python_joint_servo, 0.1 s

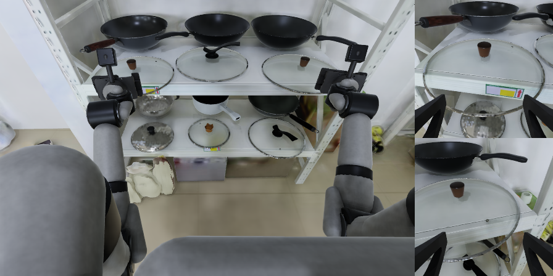R joints -6 3 18 -111 3 38 -1, 678 -357 -318, 95 -26 -19, -26 -97 1, 78. L joints 1 8 16 -122 9 42 -2, 647 332 -317, 97 17 -19, 17 -98 0, 81. Torso joints 479. Base. Camera 63 60 21, 70 0 -72, 0 -100 0
right.servo_j([-0.105, 0.055, 0.313, -1.938, 0.049, 0.667, -0.019])
right.gripper.move(0.078)
left.servo_j([0.012, 0.134, 0.284, -2.130, 0.150, 0.736, -0.032])
left.gripper.move(0.081)
torso.move(0.479)
base.move(0.000, 0.000, 0.000)

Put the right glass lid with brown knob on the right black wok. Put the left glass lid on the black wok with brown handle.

left.gripper.move(0.080)
base.move(0.010, 0.001, 0.000)
